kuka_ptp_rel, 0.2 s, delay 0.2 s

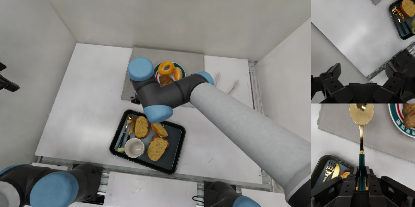R joints -149 -75 112 -127 -90 10, 382 73 115, 0 0 -100, 35 -94 0, 13. L joints -181 -114 103 -77 -90 40, 305 438 407, -1 -1 -100, -65 -76 1, 85. Camera 151 1 765, 34 4 -94, 12 -99 0

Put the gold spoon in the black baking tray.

R: PTP_REL {A1 -0.25, A2 -7.16, A3 7.61, A4 -0.46, A5 0.00, A6 6.23}
R: GRIP(0.2)
L: GRIP(85.0)
